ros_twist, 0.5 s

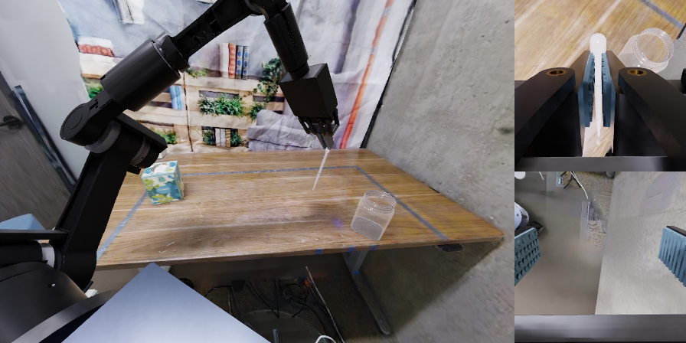R 346 -494 170, 28 0 -96, 63 -76 18, 84. L 584 64 287, 50 -33 -80, -38 -92 14, 5. Base. Head 28 30. Camera 95 23 455, 77 40 -50, 47 -89 0

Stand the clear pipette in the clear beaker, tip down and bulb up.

right_twist: {linear: {x: 0.000, y: 0.000, z: 0.000}, angular: {x: 0.00, y: 0.00, z: 0.00}}
right_gripper: {position: 0.084}
left_twist: {linear: {x: 0.077, y: -0.255, z: 0.012}, angular: {x: 0.01, y: -0.49, z: -0.23}}
left_gripper: {position: 0.001}
cmd_vel: {linear: {x: 0.000, y: 0.000}, angular: {z: 0.000}}
head: {pan: 0.00, tilt: 0.00}
